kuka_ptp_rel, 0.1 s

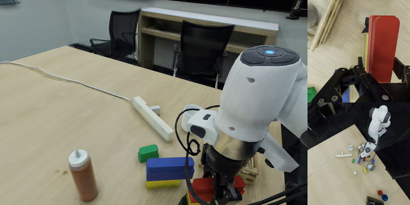R joints 22 21 17 -137 -15 158 6, 376 322 66, 0 0 -100, -70 71 0, 55. Camera 356 611 485, 49 -67 -57, -78 -62 5

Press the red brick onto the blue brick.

PTP_REL {A1 -0.14, A2 0.26, A3 0.08, A4 0.06, A5 0.15, A6 0.10, A7 -0.25}
GRIP(14.7)
